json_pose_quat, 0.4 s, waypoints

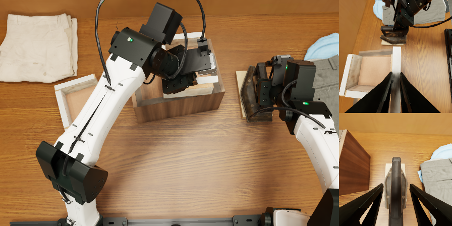R 392 -266 151, 66 1 -75, 3 -100 1, 57. L 354 -36 264, 9 -58 -81, -100 -7 -6, 17. Camera 27 23 907, 35 0 -94, -2 -100 -1
{"right": {"position": [0.392, -0.266, 0.151], "rotation": [0.001, -0.935, -0.018, -0.355], "gripper": 0.057}, "left": {"position": [0.354, -0.036, 0.264], "rotation": [0.190, 0.690, -0.654, 0.247], "gripper": 0.017}}

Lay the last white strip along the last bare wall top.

{"right": {"position": [0.393, -0.267, 0.117], "rotation": [0.002, -0.943, -0.017, -0.333], "gripper": 0.058}, "left": {"position": [0.368, -0.030, 0.212], "rotation": [0.197, 0.704, -0.650, 0.207], "gripper": 0.009}}
